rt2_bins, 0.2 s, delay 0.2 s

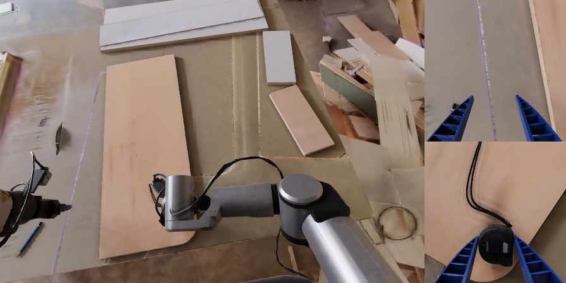R 347 111 43, 20 19 -96, 54 -84 -6, 54. L 420 499 80, 23 -5 -97, -21 -98 0, 66. Camera 150 -27 882, 46 -2 -89, -15 -99 -6

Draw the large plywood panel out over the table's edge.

0 127 128 139 128 128 128 222 143 97 127 108 122 146 31
